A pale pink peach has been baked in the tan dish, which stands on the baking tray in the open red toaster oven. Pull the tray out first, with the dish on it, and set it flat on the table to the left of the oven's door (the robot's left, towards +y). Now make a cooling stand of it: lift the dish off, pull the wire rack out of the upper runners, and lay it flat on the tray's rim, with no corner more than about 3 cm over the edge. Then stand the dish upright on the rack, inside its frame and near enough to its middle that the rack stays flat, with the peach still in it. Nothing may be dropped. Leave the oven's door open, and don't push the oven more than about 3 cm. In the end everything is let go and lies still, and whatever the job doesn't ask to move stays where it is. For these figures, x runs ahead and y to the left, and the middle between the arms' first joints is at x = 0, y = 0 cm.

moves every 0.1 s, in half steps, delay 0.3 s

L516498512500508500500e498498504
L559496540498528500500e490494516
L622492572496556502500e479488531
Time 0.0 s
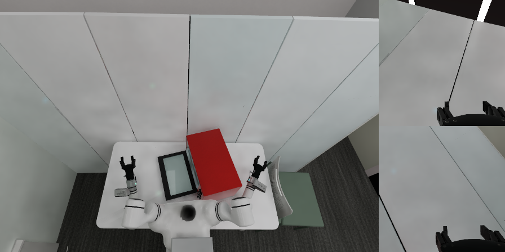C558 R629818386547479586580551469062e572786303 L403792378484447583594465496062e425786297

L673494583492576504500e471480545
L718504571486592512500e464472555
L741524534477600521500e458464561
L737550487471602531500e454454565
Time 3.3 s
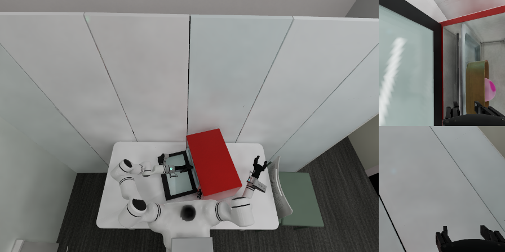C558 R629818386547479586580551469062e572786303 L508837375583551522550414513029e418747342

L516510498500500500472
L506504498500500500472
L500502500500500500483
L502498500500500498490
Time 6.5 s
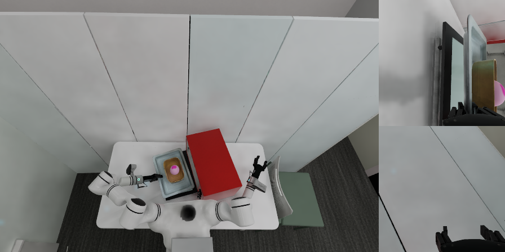C558 R629818386547479586580551469062e572786303 L452838359580550533546414519011e392744321

L407508457498452500490
L409510455498452500490
L415512455498452500490
L417514455496452500490
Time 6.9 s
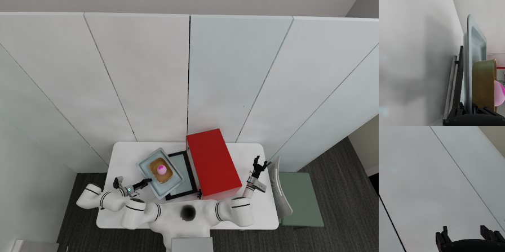C558 R629818386547479586580551469062e572786303 L433838351564551557538414534011e384743305

L429516458498458498490
L439516460498462498490
L459514471498472498490
L473512479498480498490
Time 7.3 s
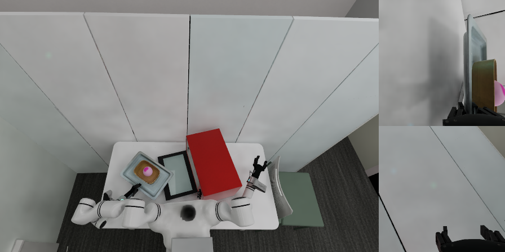C558 R629818386547479586580551469062e572786303 L416841344543551575526414544011e382745291

L488506492500492500490
L496502494
hold
hold
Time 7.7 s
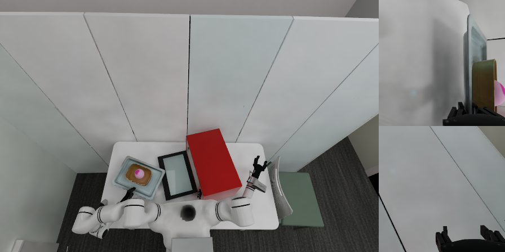C558 R629818386547479586580551469062e572786303 L410843340531552580518414548011e383748284

L494502494500494500490
L486506488500490500490
L473516479498480498490
L461522475498472500490
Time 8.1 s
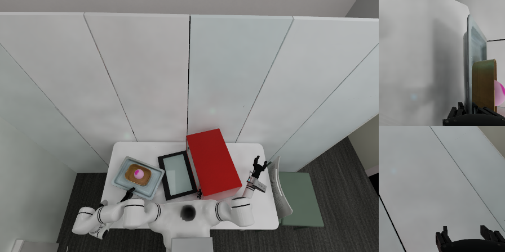C558 R629818386547479586580551469062e572786303 L409843340530551580518414548011e383749282

L459528473500470500490
L465532475500472498490
L481530483498480498490
L492528490496488500490
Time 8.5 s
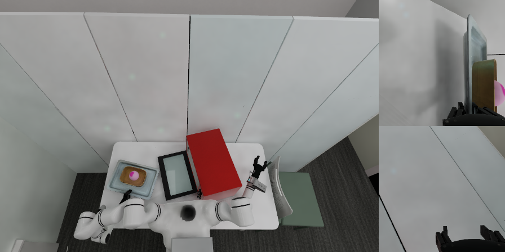C558 R629818386547479586580551469062e572786303 L402846336516552584510414550011e385752278

L498526496492496500490
L500524496490498500490
L502518500490500500490
L502518500492500502490
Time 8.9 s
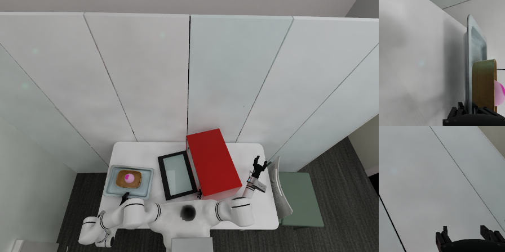C558 R629818386547479586580551469062e572786303 L398852333508554584505416554011e387756275

L500516500492502502490
L502516498492500500490
L500510500
L500504500
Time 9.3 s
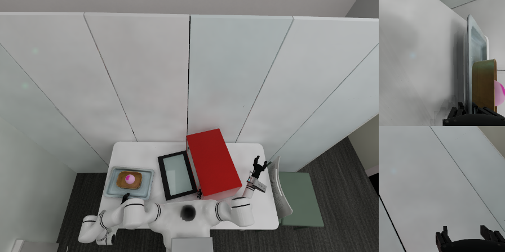C558 R629818386547479586580551469062e572786303 L399856333507559581505419558011e387755276

hold
hold
hold
L500500500500502500514
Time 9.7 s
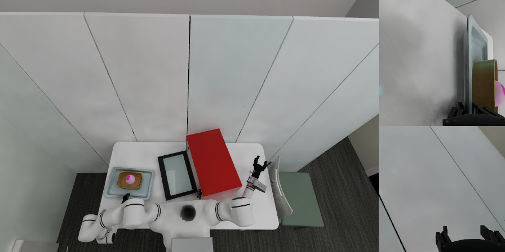C558 R629818386547479586580551469062e572786303 L399857334507560580505420560011e387755277

L502496502500502500506
L502494502500500500508
L502494500
L498494494
L496492486
L497490472
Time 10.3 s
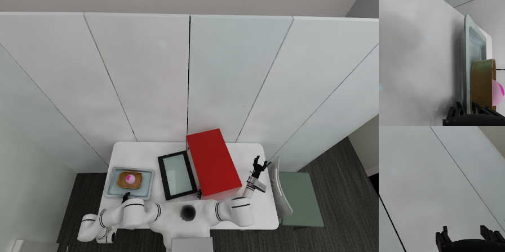C558 R629818386547479586580551469062e572786303 L399855334507560580505420559020e386754277

L497488464
L497484462498502502500
L497480466498504502500
L491476482496514514500
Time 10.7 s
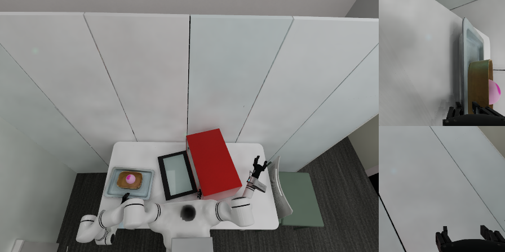C558 R629818386547479586580551469062e572786303 L398853331507560580505420559020e385752275

L486474496493524524500
L477472517491536534500
L471474527491546542500
L465474539491550544500
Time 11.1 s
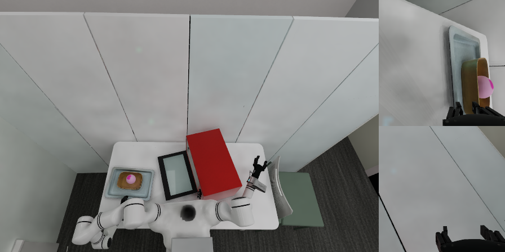C558 R629818386547479586580551469062e572786303 L397848327509562578518422560020e383745276

L465478539487550544500
L463478545487550542500
L461480547487550542500
L458482549485552542505
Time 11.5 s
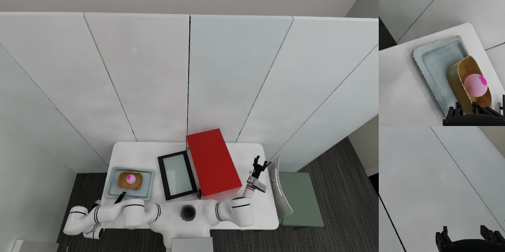C558 R629818386547479586580551469062e572786303 L392843334515571569559438551020e379732285

L460480551485554540505
L456482555487556538500
L454484557487556536500
L464490553489550530500
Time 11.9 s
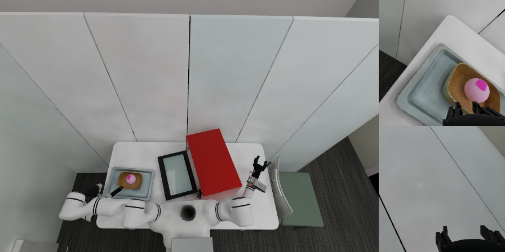C558 R629818386547479586580551469062e572786303 L385840344517582555588463529024e380720297

L472496551493544524500
L487508534496530516500
L497514522496518510500
L498514506496508504500
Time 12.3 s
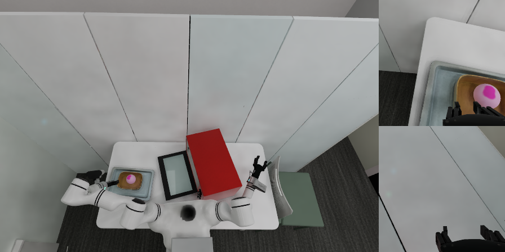C558 R629818386547479586580551469062e572786303 L377838353516589543599484498024e383715308

L496506502
L498504496
L498502496
L498502496
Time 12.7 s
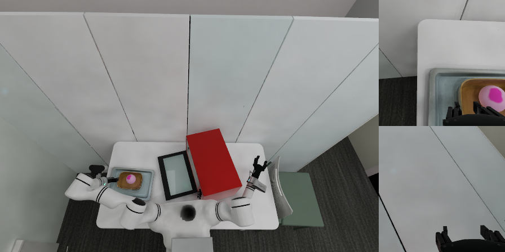C558 R629818386547479586580551469062e572786303 L376839357516590541599487490024e384716313

L498502496
L498502496
hold
hold
L500512496504498500500
